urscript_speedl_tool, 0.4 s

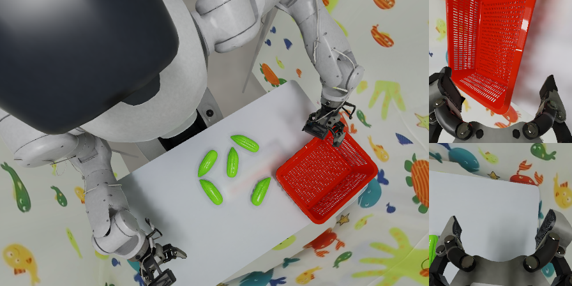R -139 748 -298, 52 58 -63, -76 -1 -65, 121. L 399 798 144, 3 73 -69, -66 53 53, 121. Camera 958, 0 99 16, 100 0 0

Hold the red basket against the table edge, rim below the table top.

speedl(in_tool([0.000, 0.000, 0.000, 0.00, 0.00, 0.00]), a=5) # right
rq_move(0) # right
speedl(in_tool([0.003, 0.053, -0.004, -0.24, 0.07, 0.17]), a=5) # left
rq_move(0) # left
